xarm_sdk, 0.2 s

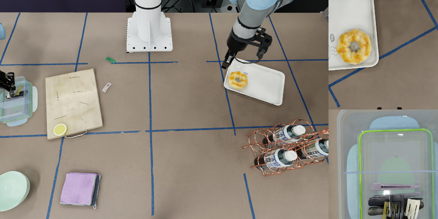R 375 -657 57, 1 0 -100, 22 -98 0, 20. L 384 318 205, 0 1 -100, 86 -51 0, 24. Camera 853 1 810, -41 6 -91, 6 100 4
right.set_servo_cartesian([375.1, -656.6, 57.0, 179.9, -0.4, 12.8])
right.set_gripper_position(193)
left.set_servo_cartesian([384.2, 318.5, 205.1, -179.8, -0.4, 59.4])
left.set_gripper_position(233)

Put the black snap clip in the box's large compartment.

right.set_servo_cartesian([374.9, -656.8, 53.9, 179.9, -0.3, 12.8])
right.set_gripper_position(1)
left.set_servo_cartesian([384.1, 318.5, 205.2, -179.8, -0.4, 59.5])
left.set_gripper_position(235)
